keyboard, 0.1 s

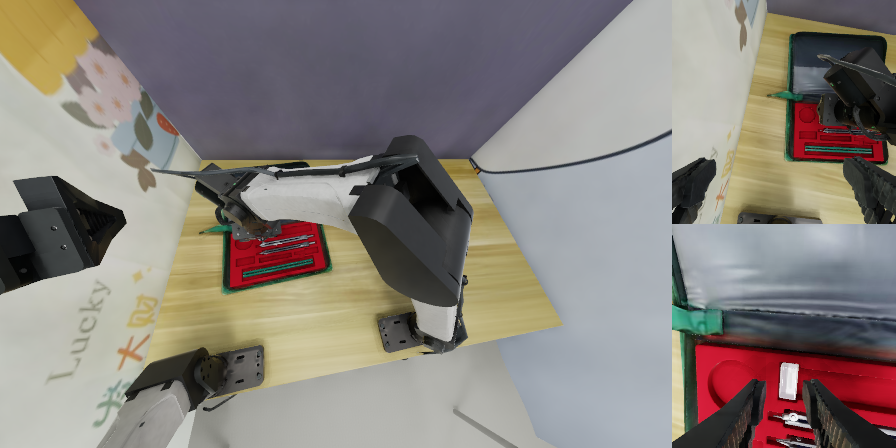R -167 478 221, -24 95 20, 95 18 26, 24. L -253 184 78, -17 79 59, 96 0 28, 81. Camera 518, 8 88 47, 100 -9 0

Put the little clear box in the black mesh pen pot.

R> f2
